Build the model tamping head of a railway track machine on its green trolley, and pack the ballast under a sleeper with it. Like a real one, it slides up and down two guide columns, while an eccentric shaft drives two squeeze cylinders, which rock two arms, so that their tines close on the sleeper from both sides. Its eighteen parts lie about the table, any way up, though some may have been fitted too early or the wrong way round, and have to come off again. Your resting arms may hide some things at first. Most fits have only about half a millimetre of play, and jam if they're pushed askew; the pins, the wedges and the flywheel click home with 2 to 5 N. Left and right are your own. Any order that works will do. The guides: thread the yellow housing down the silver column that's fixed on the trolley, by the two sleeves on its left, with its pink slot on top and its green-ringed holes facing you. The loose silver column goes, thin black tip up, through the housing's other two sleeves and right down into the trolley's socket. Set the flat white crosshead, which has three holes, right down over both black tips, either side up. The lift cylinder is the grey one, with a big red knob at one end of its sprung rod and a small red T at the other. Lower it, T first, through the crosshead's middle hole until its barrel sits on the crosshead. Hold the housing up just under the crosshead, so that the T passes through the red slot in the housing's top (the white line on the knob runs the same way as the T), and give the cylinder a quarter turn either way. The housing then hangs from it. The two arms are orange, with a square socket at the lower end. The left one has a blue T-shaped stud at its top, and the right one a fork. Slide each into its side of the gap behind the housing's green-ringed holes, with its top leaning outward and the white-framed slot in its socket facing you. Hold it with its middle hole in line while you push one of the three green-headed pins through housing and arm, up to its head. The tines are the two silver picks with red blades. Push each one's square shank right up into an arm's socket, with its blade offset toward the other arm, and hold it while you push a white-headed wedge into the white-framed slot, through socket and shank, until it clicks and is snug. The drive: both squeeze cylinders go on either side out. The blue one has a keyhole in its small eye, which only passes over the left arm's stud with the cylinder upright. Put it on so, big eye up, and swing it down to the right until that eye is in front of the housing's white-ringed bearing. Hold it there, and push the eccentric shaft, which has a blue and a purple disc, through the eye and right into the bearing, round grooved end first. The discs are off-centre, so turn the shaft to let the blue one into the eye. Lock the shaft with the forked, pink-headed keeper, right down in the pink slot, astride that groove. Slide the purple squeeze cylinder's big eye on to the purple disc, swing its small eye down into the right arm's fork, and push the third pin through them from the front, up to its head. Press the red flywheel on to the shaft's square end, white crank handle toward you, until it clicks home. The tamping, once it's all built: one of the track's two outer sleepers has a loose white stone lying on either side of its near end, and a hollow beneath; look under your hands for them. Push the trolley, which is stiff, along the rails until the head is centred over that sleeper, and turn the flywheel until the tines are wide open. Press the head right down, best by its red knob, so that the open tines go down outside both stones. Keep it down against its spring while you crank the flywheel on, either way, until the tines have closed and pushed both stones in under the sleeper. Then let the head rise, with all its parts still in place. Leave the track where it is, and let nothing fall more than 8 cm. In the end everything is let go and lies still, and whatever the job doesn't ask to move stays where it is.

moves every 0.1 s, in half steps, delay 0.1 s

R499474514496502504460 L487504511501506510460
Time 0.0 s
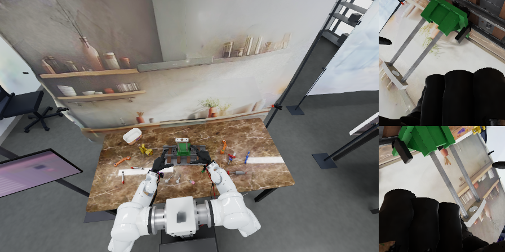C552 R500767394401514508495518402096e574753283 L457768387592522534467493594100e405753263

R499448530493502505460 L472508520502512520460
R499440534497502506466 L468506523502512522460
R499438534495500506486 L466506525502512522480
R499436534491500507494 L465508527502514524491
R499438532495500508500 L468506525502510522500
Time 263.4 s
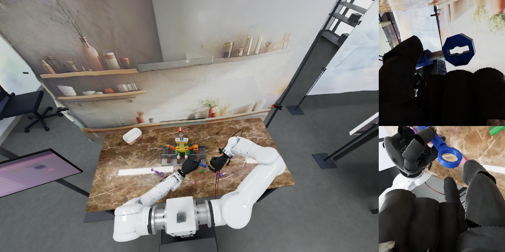C552 R534765373472596507574517565020e593675337 L512775382583546530518425564014e410753299

R532518501472530503500
R530518501474528504500
R532520501474528504500
R530520499474530504500
R532520499474530504500
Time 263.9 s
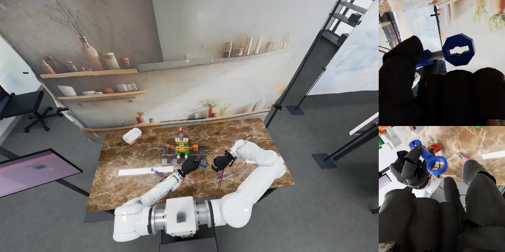C552 R540768374468594491586533538020e596681335 L512775382583546530518425564014e410753299

R530520499472528503500
R528518503471528505500
R526518502473528508500
R528518503473528508500
R528520503473528508500
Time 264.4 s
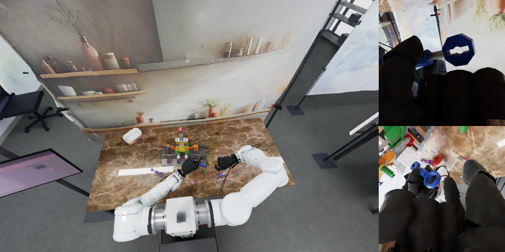C552 R547773374462590479591540506020e601690329 L512775382583546530518425564014e410753299

R528520503473528508500
R528522501473528508500
R528522501473528508500
R530524501473528506500
R530526501474528504500
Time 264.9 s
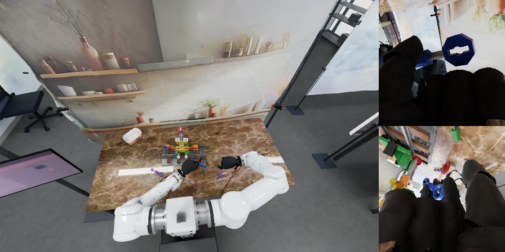C552 R553777375450581470586544473020e604698323 L512775382583546530518425564014e410753299

R528528499474528504500
R528528497472528503500e506520480
R531530495472528503500e508520479
R530526499473530506500
R528528497474528504500
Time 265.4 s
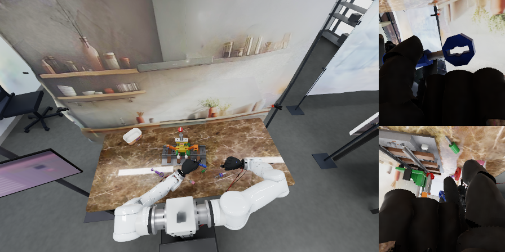C552 R559783376438571466573538443020e605702320 L512775382583546530518425564014e410753299

R528530497472528503500
R528530497472528503500
R529532495472528503500
R529532495474528504500
R527530494476526502500
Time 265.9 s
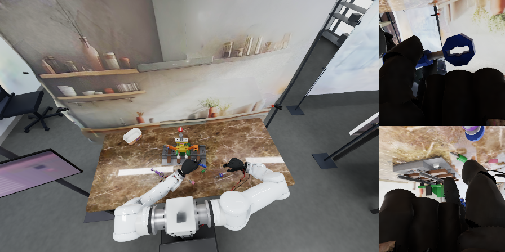C552 R565789377426560469554524420020e606705318 L512775382583546530518425564014e410753299

R523528494478520502500
R519522494482516502500e503512484
R510516495490510501500e503510486
R510508499494510501500
R510510499492510501500
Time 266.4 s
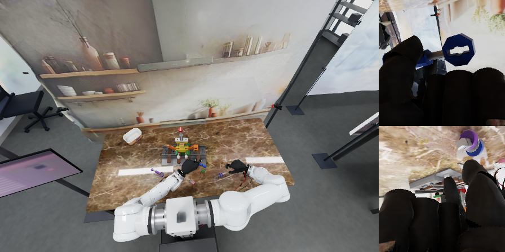C552 R569794376421554472541513410020e606707316 L512775382583546530518425564014e410753299

R510512497488510501500
R510514497488510501500
R512514495490510503500
R509510493492508501500
R505506494
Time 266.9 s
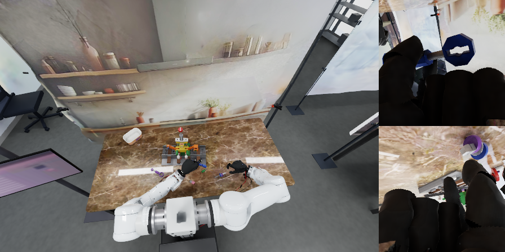C552 R571796377417550475532506406020e606707315 L512775382583546530518425564014e410753299

R502502498
hold
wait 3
R489516493496502498500
R479526490494504495500
R475528486492502497500
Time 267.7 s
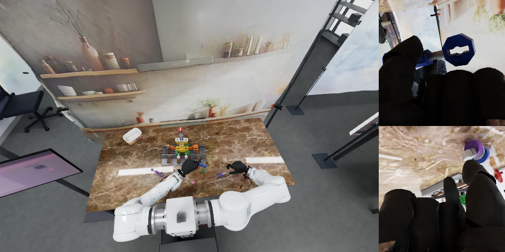C552 R570799376418551476530503405020e606708315 L512775382583546530518425564014e410753299

R481522488494502499500
R485520493
R487518493498502498500
R489516493
R493510493
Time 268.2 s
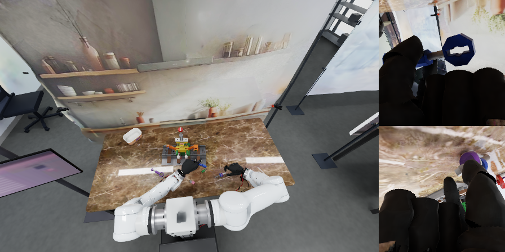C552 R566804375418552476528500404020e605709316 L512775382583546530518425564014e410753299

R492510495498500500500
R492510495
R491514493
R494510495
R498506498
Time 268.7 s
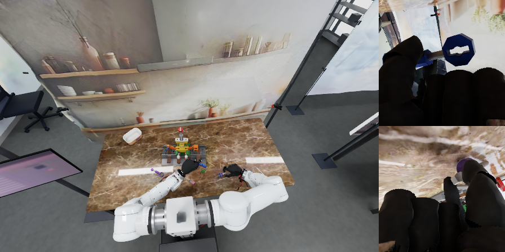C552 R564806374418551476528499404020e605710316 L512775382583546530518425564014e410753299

hold
hold
hold
R500500498500500500478
R500500500500500500478
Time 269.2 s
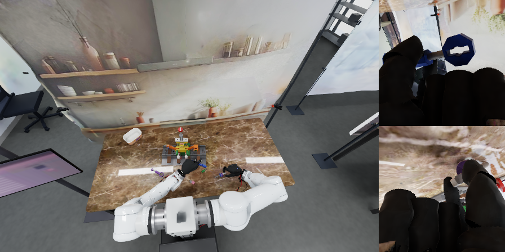C552 R564806374418552476528499404015e605710316 L512775382583546530518425564014e410753299

R500500500500500500494
R500500500500500500494
R500500500500500500494
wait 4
R492464499494504503494 L479480492495496486490
R484426501487506509494 L457460482491492469490
R469424507482510518494 L445456481487492463490
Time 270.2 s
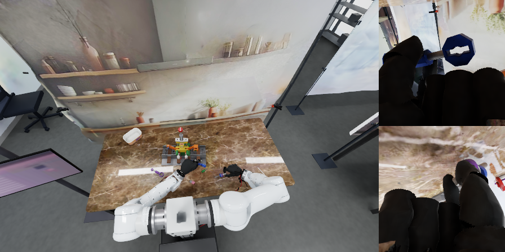C552 R563803373417550475526495404009e606708315 L509772381586540531511425566014e409754297

R457448510480514524494 L447458483487492463490
R454468502476514524494 L447456491489492463490
R458472500474514524494 L446458493489492463490
R456472500474512524494 L444460499489490465490
R456474500474512524494 L444462501487490465490
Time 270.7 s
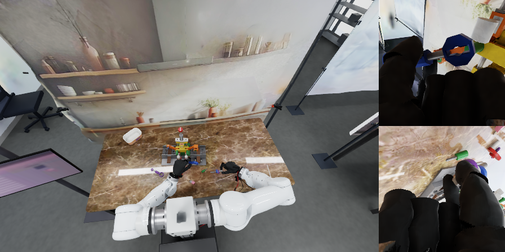C552 R554792374406527479516479404009e609703311 L495761379593513535482434573014e406754287

R458472500474514524494 L446462503487492463490
R458474500474514524494 L445462507489492463490
R458474500474514524494 L445462513489490463490
R456474500476512524494 L444464515489490463490
R456474500476512524494 L446464519489492463490
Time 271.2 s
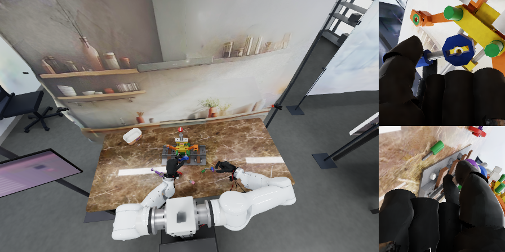C552 R544786375401502489509458410009e609702311 L481751381590487542457453577014e405755280

R456474500474514524494 L446466523489492463490
R454474500474514524494 L445466527491490463490
R456474500474512524494 L445468529489490463490
R458474500474512524494 L445470535489492463490
R456474500476512524494e501506492 L444470537491492465490
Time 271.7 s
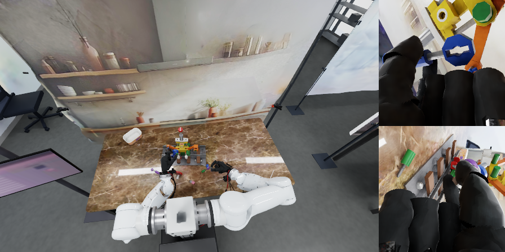C552 R534781375402480505508439421009e609702311 L467744388577464552439479576014e408756277

R470482499485506515494e501506492 L466480523496494480490
R472482499485508513494 L468480525496494480490
R470480503480512518494 L456480538491494469490
R472480497487508515494 L465480531494494477490
R470482497485508515494 L487486513501498492490
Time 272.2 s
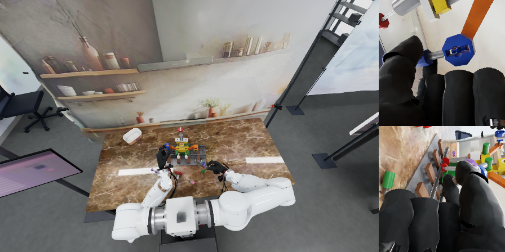C552 R526776376407467518512428431009e609703311 L456740396564451559432500573014e412757278

R466478503476514520494 L500494504
R454472500474514524494 L500496502
R452470500476512526494
R454472500476512526494
R454472500474512524494
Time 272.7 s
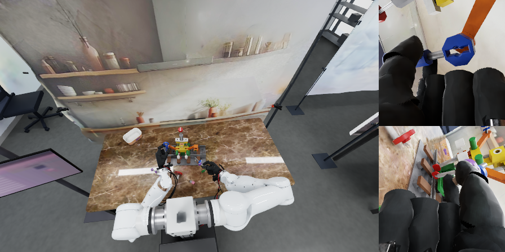C552 R517771376418457538518418446009e608704312 L455739397562449560431501573014e412757278

R454472500474514524494
R454470500476514524494
R454472500474514526494
R456470502474514526494
R456468502476512524494
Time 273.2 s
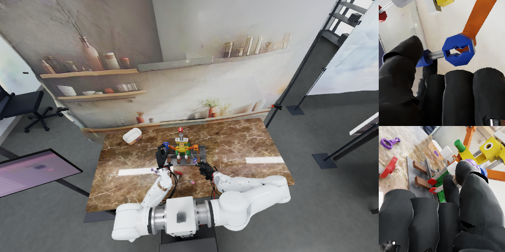C552 R507766377435454560530412464009e606707315 L455738397562449559431501573014e412757278

R456468502476514524494
R456468502476514526494
R454470500476514526494
R456470502476514524494e483530511
R454468500476514524494e483532511
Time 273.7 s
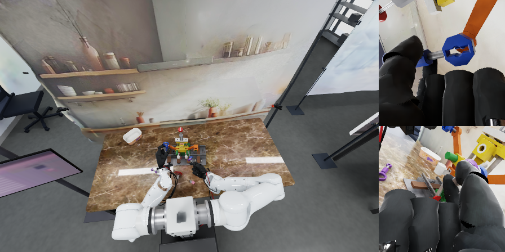C552 R497760378453458578545413481009e603711319 L455738397562449559432501573014e412757278

R456468502476514526494
R456468502476514526494
R474478502487508515494
R476480502489506513494
R478484504485510515494
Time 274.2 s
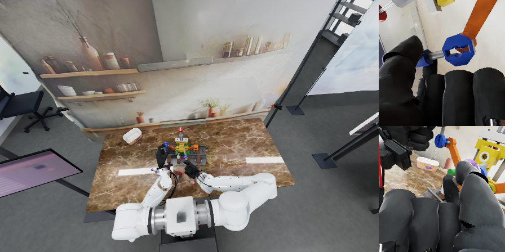C552 R488755378469468590559419492009e598717323 L455738397562449559432501573014e412757278

R472476501484508517494
R484484501491504509494
R488486503495504508494
R488490503493506507494
R486488501491506507494
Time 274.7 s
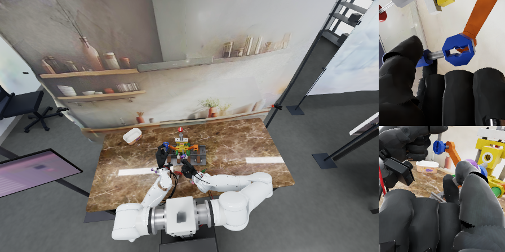C552 R483752378477475594565425496009e595721324 L455738397562449559432501573014e412757278

R488486501491506507494e488522495
R486486503493506509494e489524493
R486486503493504509494
R492492501495502506494
R500494502
